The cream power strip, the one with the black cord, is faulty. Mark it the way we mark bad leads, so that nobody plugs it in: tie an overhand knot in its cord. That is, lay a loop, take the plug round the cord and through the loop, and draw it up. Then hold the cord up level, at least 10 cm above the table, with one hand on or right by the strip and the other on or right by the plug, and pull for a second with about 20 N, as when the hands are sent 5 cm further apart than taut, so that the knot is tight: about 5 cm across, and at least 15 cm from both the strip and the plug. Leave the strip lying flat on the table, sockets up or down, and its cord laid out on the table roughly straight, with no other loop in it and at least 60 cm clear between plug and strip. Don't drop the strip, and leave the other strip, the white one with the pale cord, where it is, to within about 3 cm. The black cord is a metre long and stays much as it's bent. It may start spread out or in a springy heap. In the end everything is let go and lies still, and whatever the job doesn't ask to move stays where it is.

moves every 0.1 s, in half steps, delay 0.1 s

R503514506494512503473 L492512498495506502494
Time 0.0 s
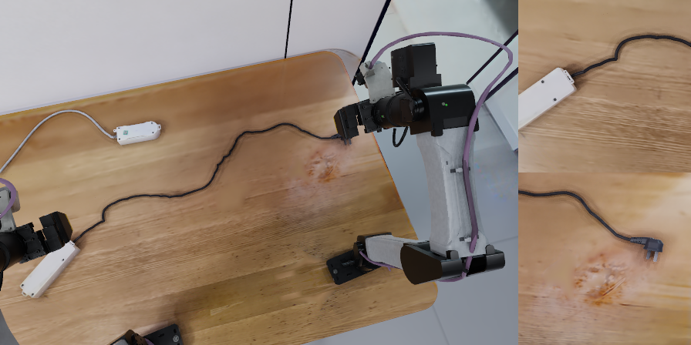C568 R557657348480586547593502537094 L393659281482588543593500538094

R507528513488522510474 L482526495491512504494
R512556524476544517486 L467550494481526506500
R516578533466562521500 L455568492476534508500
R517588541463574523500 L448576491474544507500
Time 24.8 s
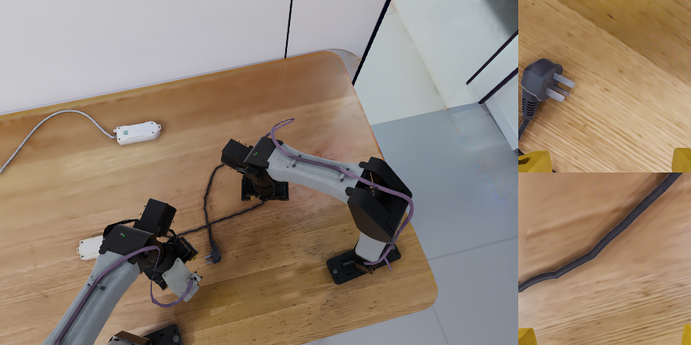C568 R505716318503600498600497491067 L456710270522597489430507429055

R497496514506652505500 L573524597532540533500
R496494512506630505500 L564520588530532525500
R494492508504586505500 L541506578530516511500
R495490506504554505500 L531498570531508501500
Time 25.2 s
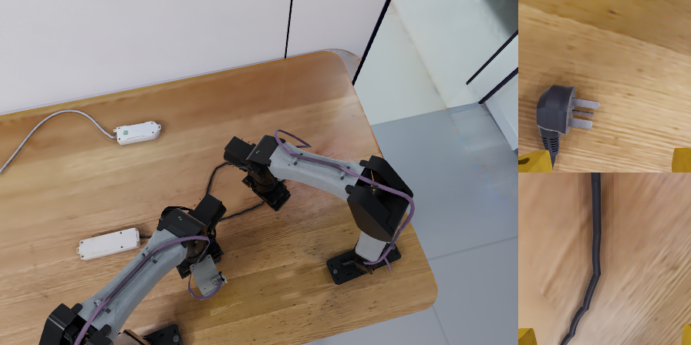C568 R506717320502600498574497433067 L465715273500599485416492447055

R496490507504530505500 L525496565532504494500
R496490507504516505500 L527496564531502492500
R497490505504510505500 L530496563531502489500
R497490505504508502500 L532496564531502489500
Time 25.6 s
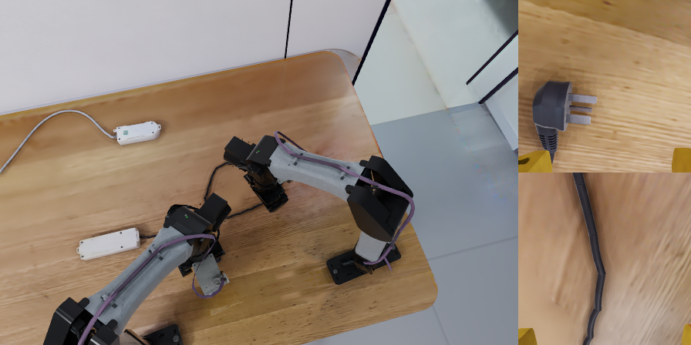C568 R505717320501600498559498420067 L464716274494599486415488449055

R500492504504506502500 L533496562529502488500
R500494504 L533496558527502487500
R500496504 L529498549522502489500
R501496503 L523500537516502490500
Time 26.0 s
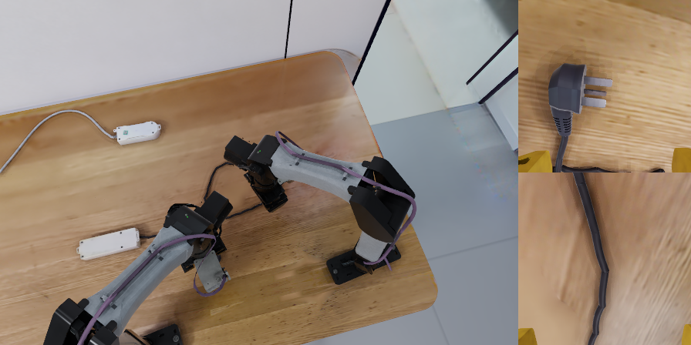C568 R505717320500600499557499418067 L466715278495600492414492449055

L519500528514500491500
L514502521510500494500
L510502512506500497500
L504502505
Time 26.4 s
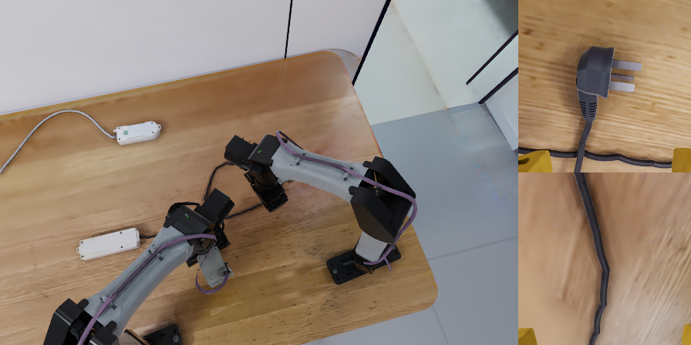C568 R505716320500600499556500417067 L468715282499600498414498450055

hold
L497502496
L497502496
L497502496
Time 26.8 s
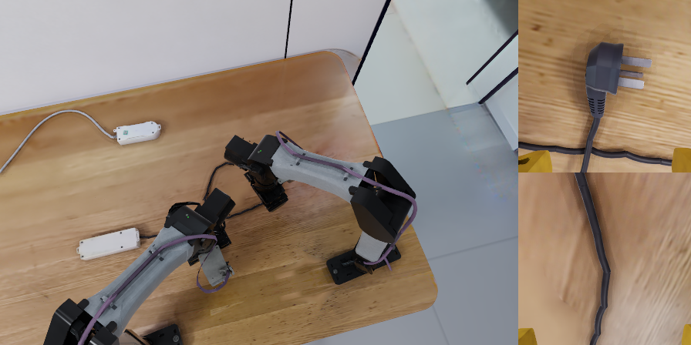C568 R505716321500600500556500417067 L469715283499600499414499450055

L497502496
L497502496
L497502496
L497502496
L497502496
L497502496
L497502496
R491514495500498500463 L499516502497500501495
R482528491500498500463 L502530505497500501495
R474558489500500500480 L506558510
R470586484 L508580515
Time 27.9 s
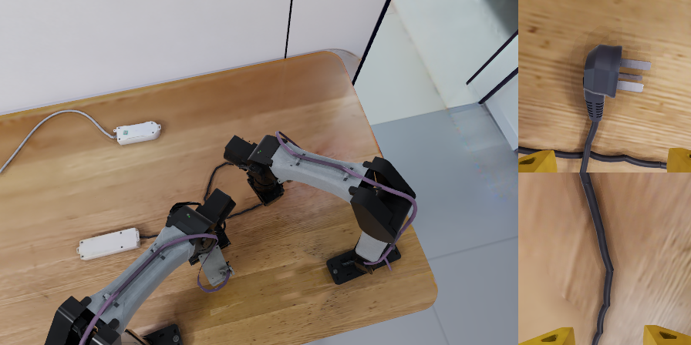C568 R504716321498600501557502418031 L469717283498600498414498450051

R481602485 L510580516
R489600492 L510572519505498496500
R492578498 L512554520508498493500
R490564502 L510544519508500493500
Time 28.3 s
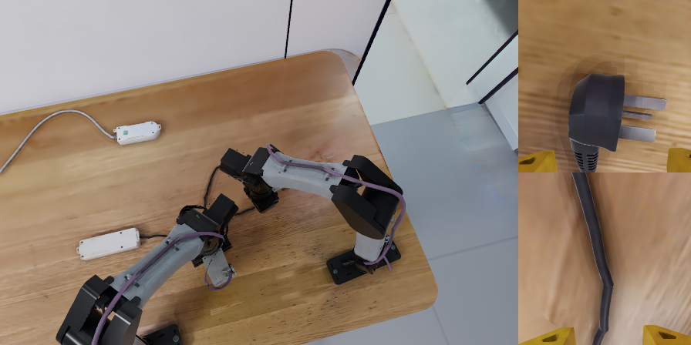C568 R502728319500600500557500418031 L468729282497600495414495450051

R494556499 L510534516507500495500
R499552497 L508528515505500496500
R503544495 L507520513
R504536493 L504512509
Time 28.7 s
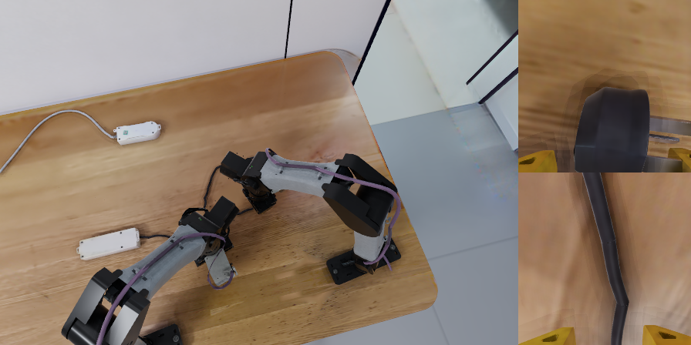C568 R500732319498600501557502418031 L469734283498600497414497450051

R505530494 L502508505
R506530492497500494500 L500506504
R509530491497500494500 L501506503
R509530491495500493500 L501506503
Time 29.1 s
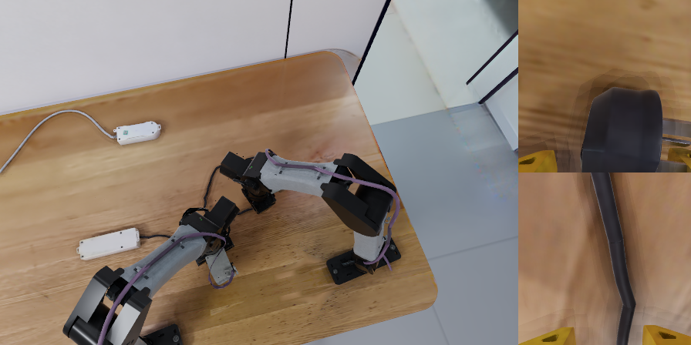C568 R500733320497600502557503418031 L470735284498600498414498450051

R509524491497500494500 L501506503
R505514494 L500504500
R502504496
hold
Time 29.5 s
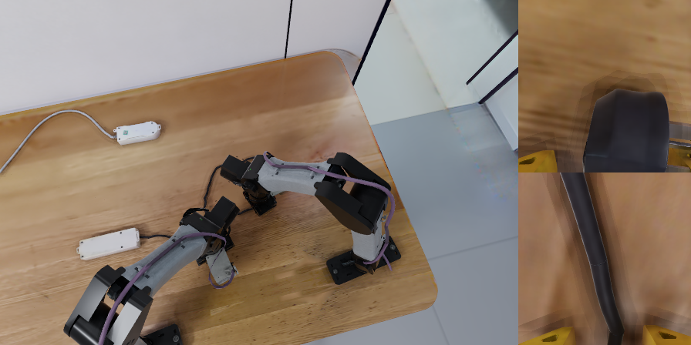C568 R501737319500600500557500418031 L470736284499600498413498450051

hold
hold
R498500499500500500469 L502500501500500500460
R498500499500500500469 L502500501500500500460
R500500500500500500489 L502500501500500500469
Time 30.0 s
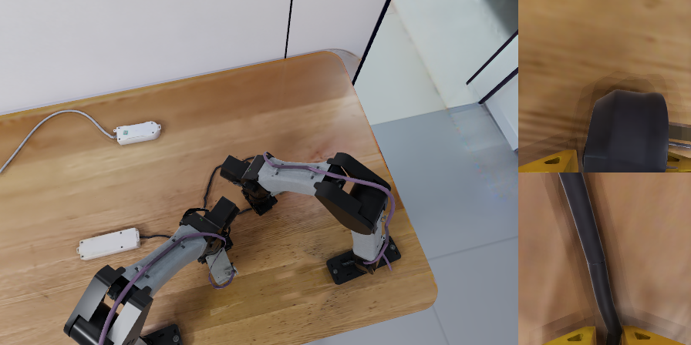C568 R501737319500600500557500418012 L470736284499600498413498450031

L502500501501498498477
L502500501501498498477
L502500501501500498477
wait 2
R500494500498500504496 L503498481500498500490
R500490500 L503496463
R500484500494500511496 L501492428500490500490
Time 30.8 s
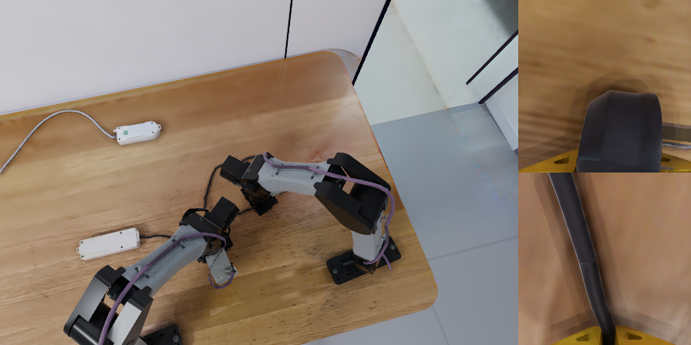C568 R501737319500600500557501418005 L470736284499600499413499450024

R499478497491500518496 L502488393497484501490
R496474495490500524496 L493486376493462501490
R495470497491498527496 L484484383496440500490
R488468501491498529496 L477484415497414501490
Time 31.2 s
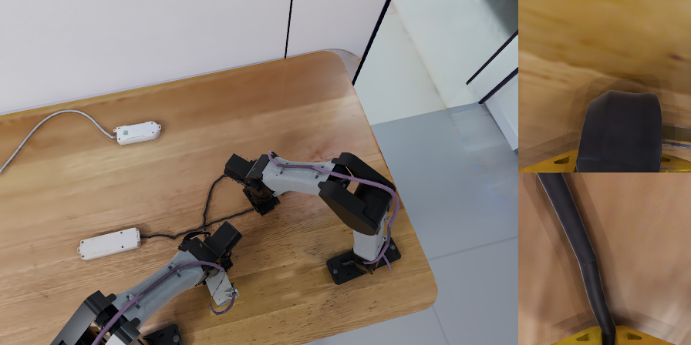C568 R502737318496600497556500417005 L470736271499600500415499447024

R486468502491498529496 L477484441500396500490
R485468503492498532496 L480486465500386500490
R483470502492496532496 L483488473500382500490
R483470502492496532496 L489488483500382500490
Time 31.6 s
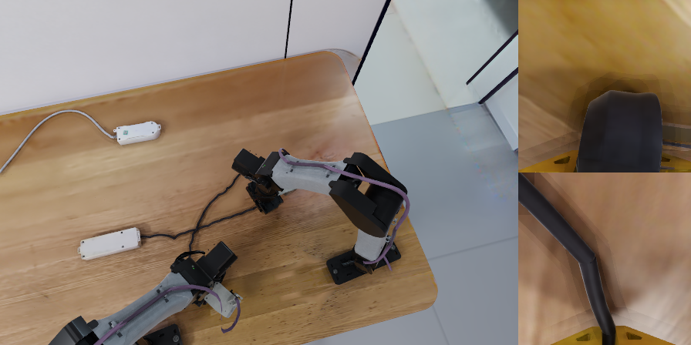C568 R502735317485599492555501417005 L466735260499600499450498413024

R482472504494496533496 L494488490500382500490
R480474503494496533496 L498490508500382500490
R480474503494496533496 L500490521502382501490
R479474505496496529496 L503492538502380501490
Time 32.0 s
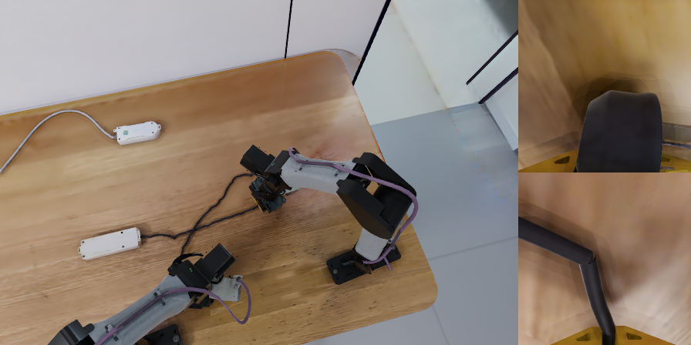C568 R502734317475596487555503416005 L466735259499600498502498400024

R481472506497498528496 L507492556502380501490
R483474507500498522496 L510492566503380499490
R483476507501496519496 L514490568504382500490
R483476507503496515496 L519492571504382500490
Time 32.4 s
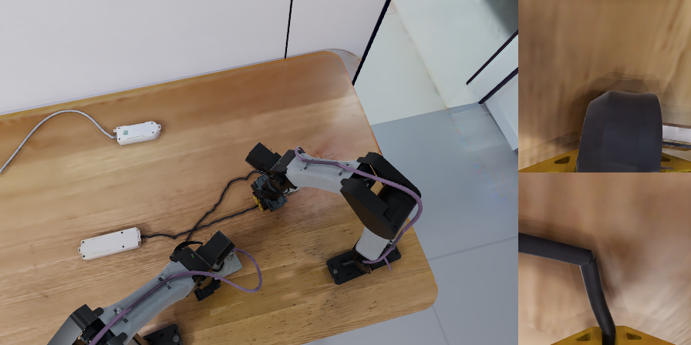C568 R501733317468594485554504416005 L466735265499600497555498417024

R486478506504496514496 L522492575504384500490
R488480505502498513496 L529494583506382501490
R491486504503498508496 L533496592508382502490
R495494502 L536498596510392503490
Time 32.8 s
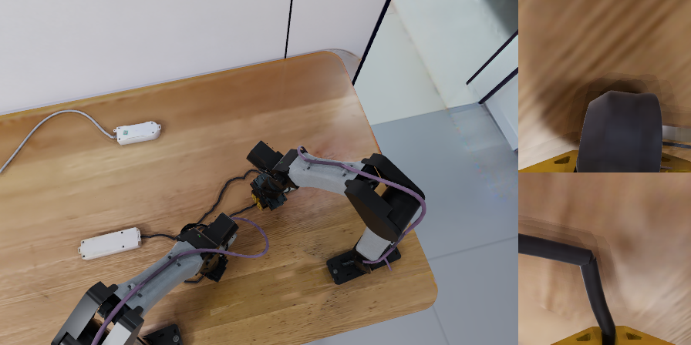C568 R500731318464592485555508417005 L469736273499600495588498452024

L537502598512402502490
L533504592515420501490
L529504587518432500490
L522506575521454500490
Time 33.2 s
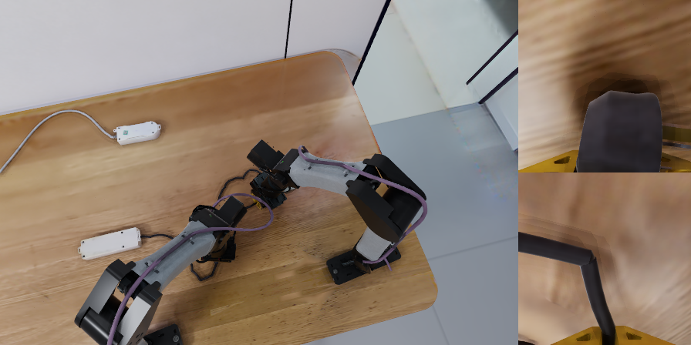C568 R499731318462592485555509417005 L473735281498599490600502496024

L516506565522470498490
L512506558522482498490
L511506557522488498490
L511506557522490498490
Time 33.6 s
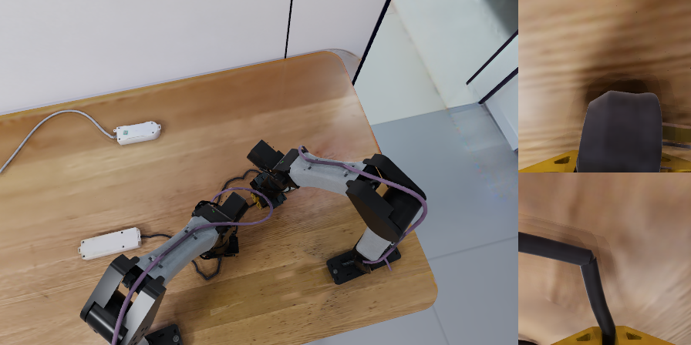C568 R499731318462591485555509417005 L475735283498599489599503512024

L511506557522492498490
L511506557523494499490
L511506557523494499490
L511500557523494499490
L511496557523494499490
L511496557523494499490
L511496557523494499490
L509496557523494499490
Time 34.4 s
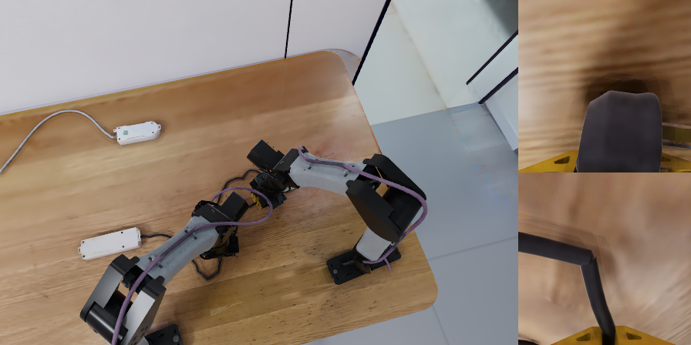C568 R499731318462591485555509417005 L475735283499599489599503514024

L509496557521494500490
L507496547518496500490
L500496522508498502490
L493496496
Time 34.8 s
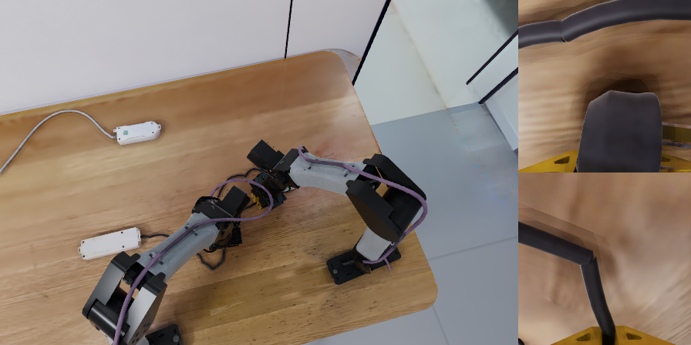C568 R499731318462591485555509417005 L477735291501600499599499516024

L493498487
L493498487
L493498487
L493498487
L495498488
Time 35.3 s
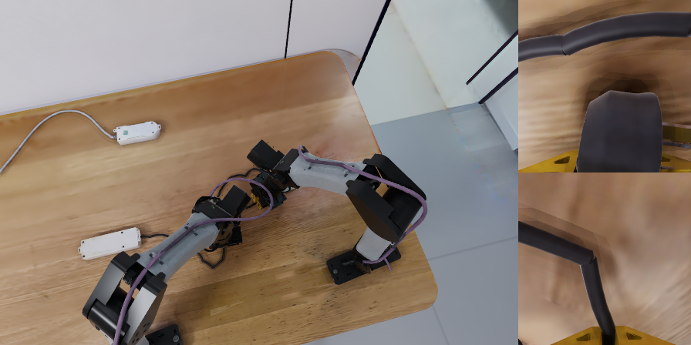C568 R499731318462591485555509417005 L477735292500600501599499517024

L497498489
L497498492
L500498496
hold
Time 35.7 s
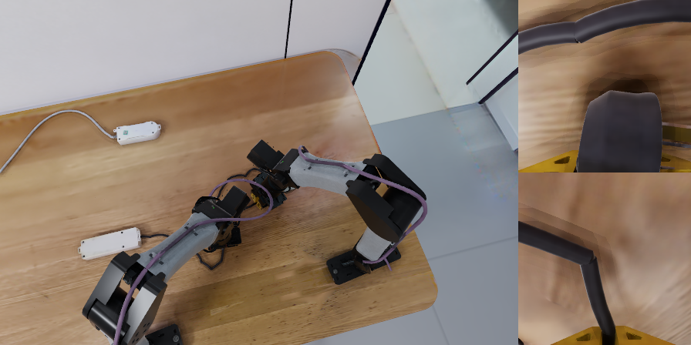C568 R499731318462591485555509417005 L476735291499600499599501517024

hold
hold
L503498499501502498527
L503498499501500498527
L503498499501500498523
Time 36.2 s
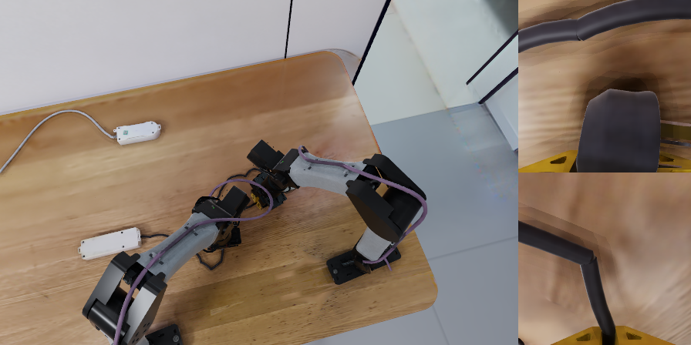C568 R499731318462591485555509417005 L476735290499600499599501517038

hold
hold
hold
hold
hold
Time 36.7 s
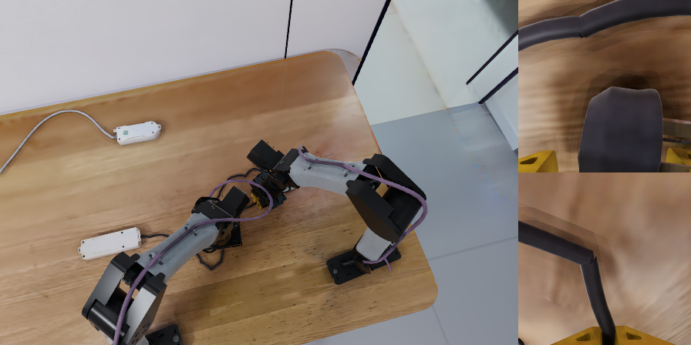C568 R499731318462591485555509417005 L476735290499600499599501517050

L503478499
L504456497
L499414497
L497380501499496502500
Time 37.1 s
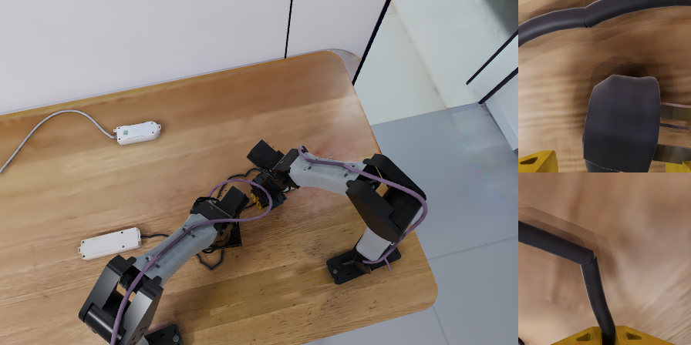C568 R499731318462591485555509417005 L476734290499600499599501517050

L459386514500476509500
L414412518495454518500
R500484500499500497496 L371450514491434529500
R500468500501500494496 L349470516491424538500
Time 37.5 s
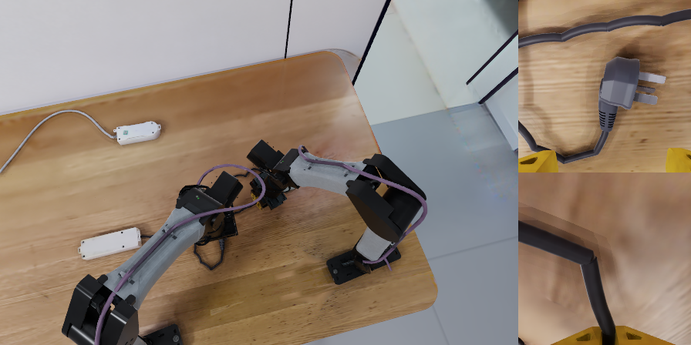C568 R499730318462592485555509417005 L471715294500600501596500528050

R496436498504500488496 L352474511497420544500
R496414495507502483496 L355476510503418547500
R500408470510496481496 L360482499509418552500
R506414449512490477496 L365488490515418558500
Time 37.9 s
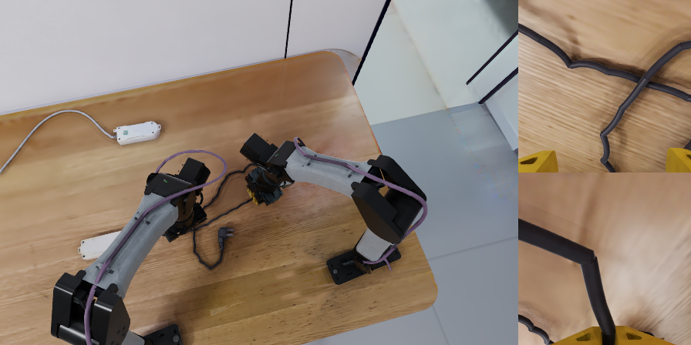C568 R496721319466593487556509418005 L449712296483598496576516563050

R522444419513482475496 L371492484521422563500
R530466405513476475496 L373496476523424568500
R532488400515466476496 L375496475530428572500
R529500402518458478496 L379496477536432578500
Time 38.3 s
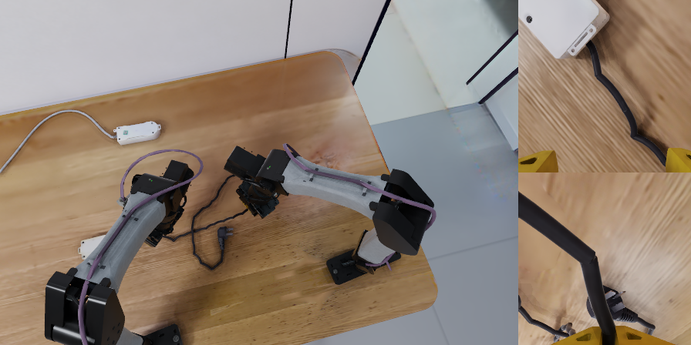C568 R495711307475596491567510426005 L432713294460591492541525588050

R528514408518450478496 L383500477541438580500
R529520411519442481496 L388502482548444584500
R529538423519438481496 L405504488544458575500
R529554432516434482496 L420504494535472566500
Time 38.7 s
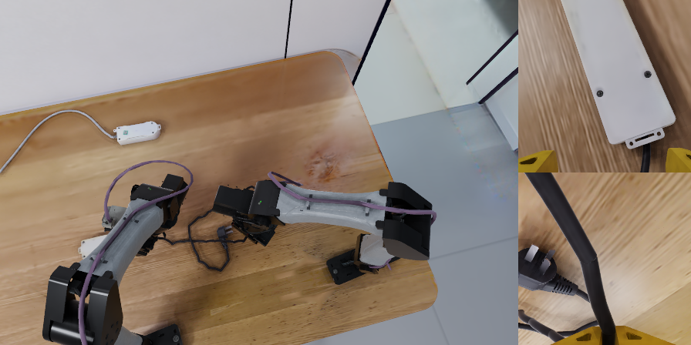C568 R495712290484599493584510447005 L417714288434574490504517598050

R529576445515434481496 L446502503521484545500
R521594455514436482496 L465500506513492532500
R517598473513446484496 L478498507505498521500
R511592483510456489496 L483500502499500515500
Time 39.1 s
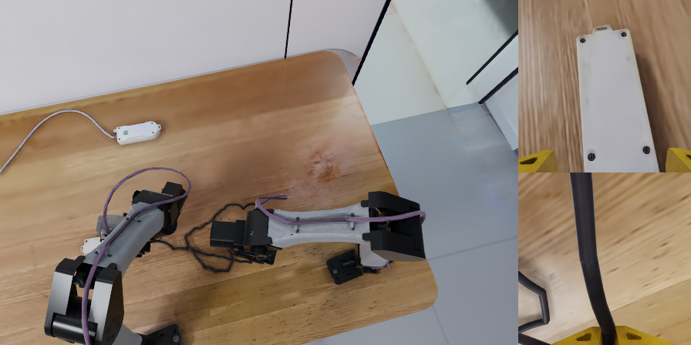C568 R498722280495600496597504477005 L410714288422563492492504600050

R505574496508468493496 L487502500495500513500
R503562499506476497496 L487502500493500512500
R502542501505484498496 L488502498494500511500
R501526503504490500496 L492500498494502508500
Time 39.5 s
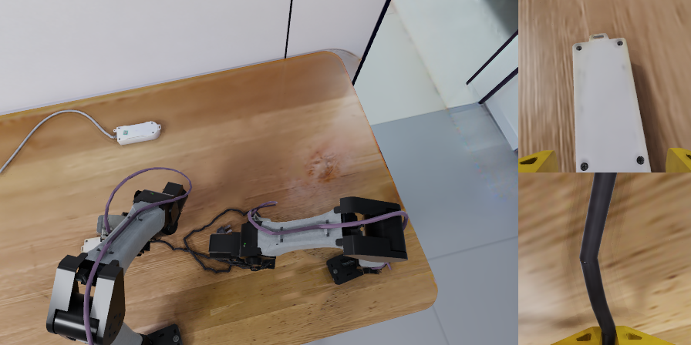C568 R499731278500600497600500490005 L409715288420560492492502600050

R501516503504492500496 L495496497495502504500
R503514504504494500496 L497498496
R505514503504494500496
R505514503504496500496
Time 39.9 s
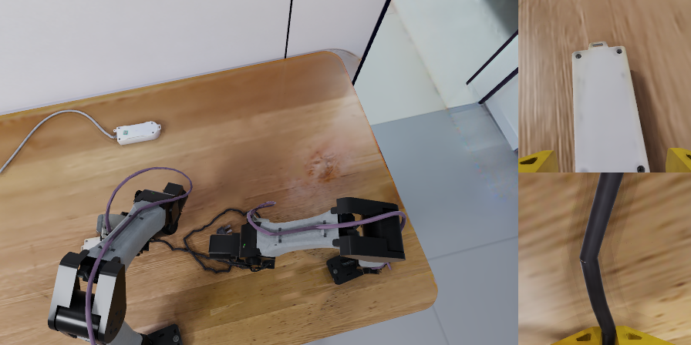C568 R499733278500600497600500493005 L408715289418557492492503600050

R505514503
R505510503
R504506500
R504502500
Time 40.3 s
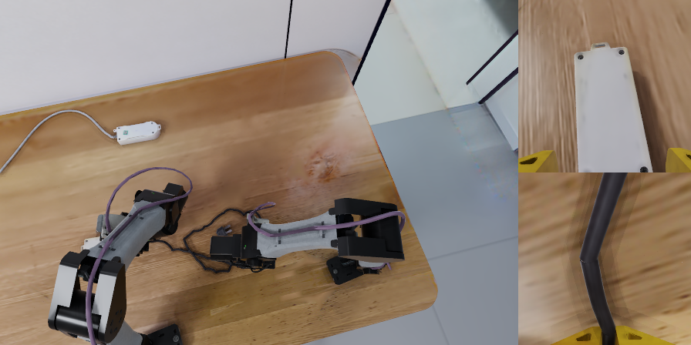C568 R499735278499600499600501494005 L408714288418557492492504600050

R504500500
R504500500
R504500500
R504500500
R504500500
R504500500
R504500500
R504500500
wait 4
R503498499501500498540 L498506499500498500535
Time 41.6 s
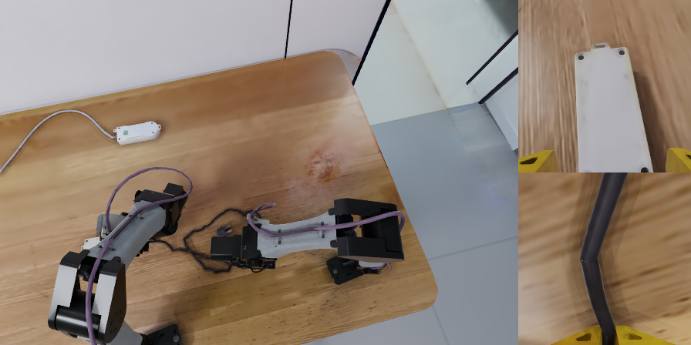C568 R499735278499600500600501495005 L408715288418557492493504600050

R503498499501500498540 L496512500498496499535
R501500498500500500532 L490524502498492499518
R498498499500500500507 L486534504498490499500
R496480500 L490532506499492497500
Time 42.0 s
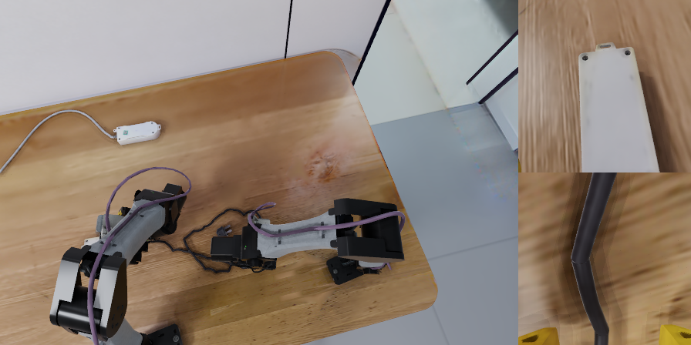C568 R500735278500600500600500495047 L407717287418556488491508599084

R496458500503498504500 L494526511504492497500
R488426505516494508500 L500516513506496497500
R477396510529488518500 L502508513509496496500
R453402516552482521500 L504504514509498496500
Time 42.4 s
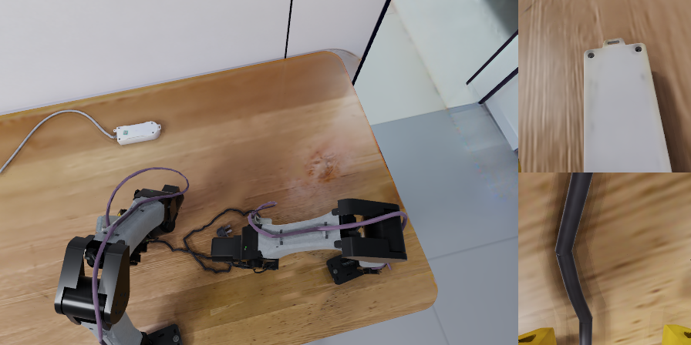C568 R501731278502600503600498497049 L405720287418555483488511599084

R441426523571482519500 L506502514509498496500
R431458529586486513500 L506502514509498496500
R424474537594490511500 L504502514509498496500
R417480542599494509500 L505500512508498497500
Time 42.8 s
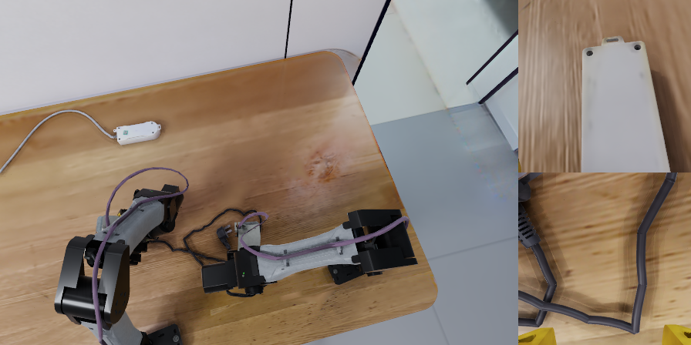C568 R494721277492596528599506510049 L405721287418555484487511599084

R411472544600494512500 L503500511507498499500
R421466538588496512500 L503498506
R437462535575496512500
R462462530551498511500
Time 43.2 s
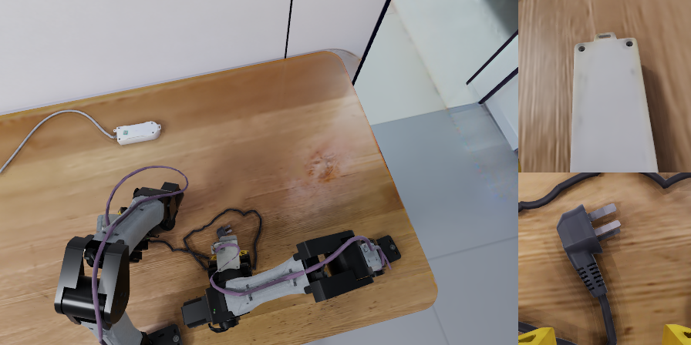C568 R481723281489572569598498518049 L405721288419557485487508599084

R479466523531500510500
R488472514518500509500
R489478508511500508500
R488482505507500508500
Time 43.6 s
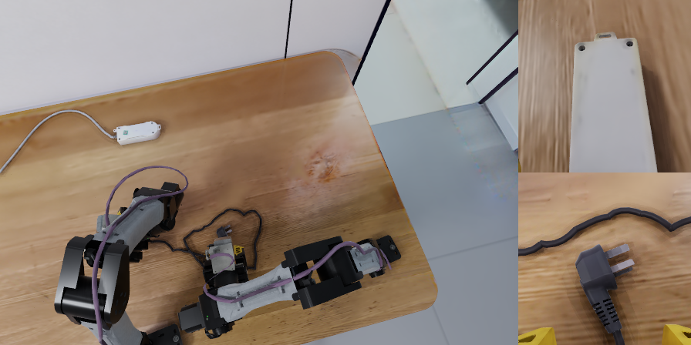C568 R479721283487561578598497519049 L405721288419557485486507599084

R489484503505502507500
R490486502503502506500
R493490501
hold
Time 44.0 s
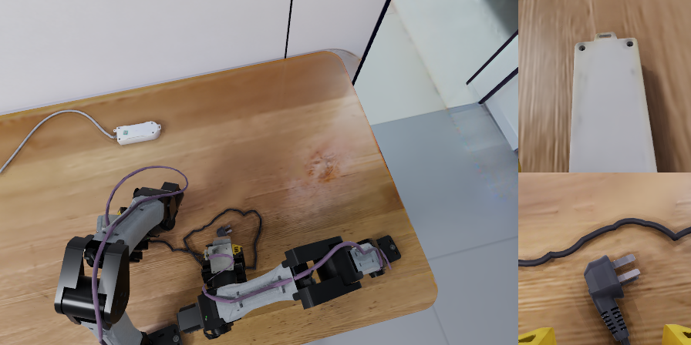C568 R477718284486559580598500518049 L405721288419557485486507599084

hold
R500504500
R500504500
R500504500
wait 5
R500504504498492499500 L498502499
R500506509498484499500 L500504500
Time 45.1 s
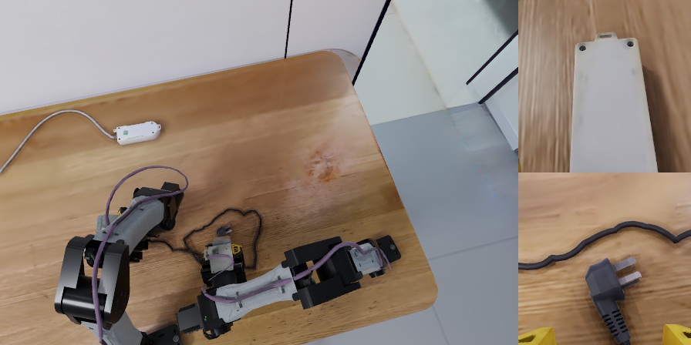C568 R477718284486558580598500518049 L405721288419557484486507599084

R500514521498470499500 L500512500
R493508526497460505500 L501520503
R479508532496456512500 L501532503501502498500
R461516531496454516500 L501544503
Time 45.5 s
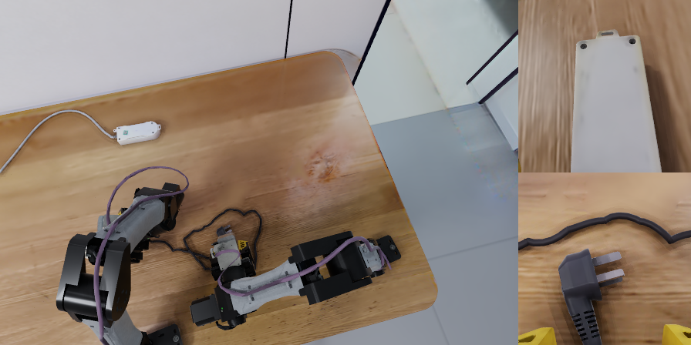C568 R482724287479559578595492531049 L405722288419556484486509599084

R453528521498464517500 L501550503
R451532512496474516500 L502552501
R450524501493482517500 L501546503
R460528499493488514500 L502540501
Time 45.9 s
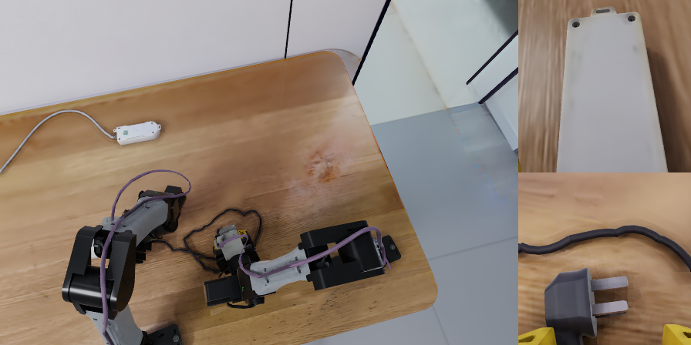C568 R480729293467558575590494544049 L405728288419556484486509599084

R475532496494492508500 L500532500
R485532499495494506500 L500528500
R488520498495496506500 L500520500
R492512498495496506500 L501514498
